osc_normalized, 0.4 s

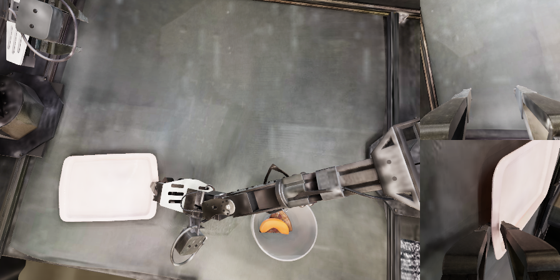R -120 103 26, 8 77 -63, -9 63 77, 7. L 123 263 211, 28 -48 -83, -91 14 -38, 46. Camera -162 -25 698, 24 4 -97, 15 -99 0

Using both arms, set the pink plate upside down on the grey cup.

[-0.001, -0.036, 0.280, 0.153, 0.025, -0.057, 1.00, -0.105, -0.093, -0.007, -0.134, -0.145, -0.234, -0.43]
